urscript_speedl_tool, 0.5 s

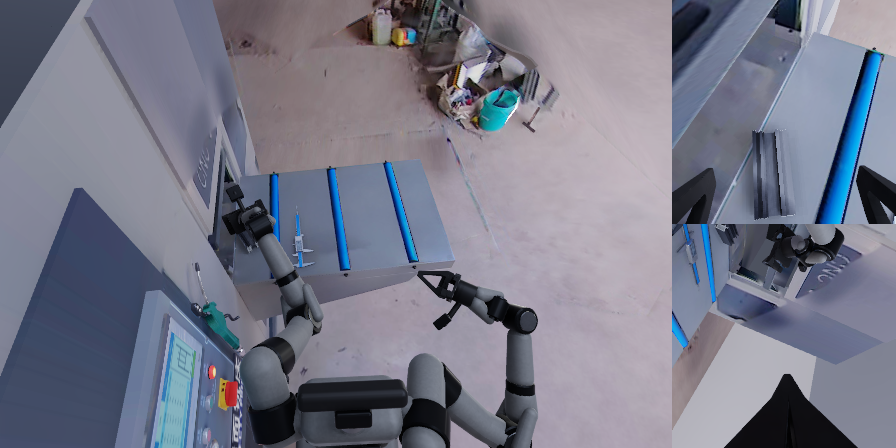R 206 847 424, -86 9 51, -27 -92 -30, 0. L -332 966 718, -39 62 68, 86 -2 51, 89. Camera 1156, -2 82 57, 100 2 0

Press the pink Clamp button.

speedl(in_tool([0.046, 0.048, 0.132, -0.52, 0.69, 0.49]), a=5) # right
rq_move(255) # right
speedl(in_tool([0.235, 0.017, -0.141, -0.09, 0.15, 0.08]), a=5) # left
rq_move(1) # left
